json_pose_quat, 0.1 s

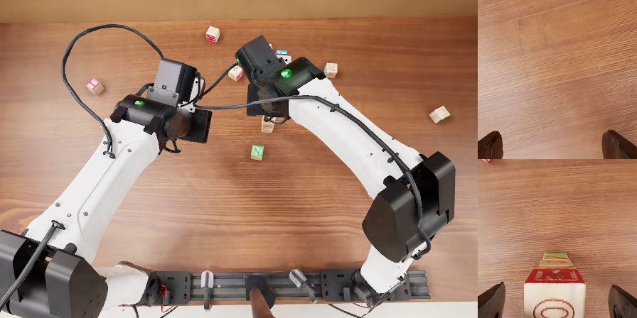R 403 -44 140, 39 -5 -92, -9 -100 2, 64. L 354 141 146, 40 -10 -91, -24 -97 0, 63. Camera 64 30 787, 30 1 -95, -1 -100 -1
{"right": {"position": [0.403, -0.044, 0.140], "rotation": [0.018, 0.978, -0.044, 0.202], "gripper": 0.064}, "left": {"position": [0.354, 0.141, 0.146], "rotation": [0.027, 0.971, -0.116, 0.208], "gripper": 0.063}}

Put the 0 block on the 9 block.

{"right": {"position": [0.404, -0.043, 0.146], "rotation": [0.014, 0.977, -0.044, 0.206]}, "left": {"rotation": [0.027, 0.971, -0.117, 0.208], "gripper": 0.064}}
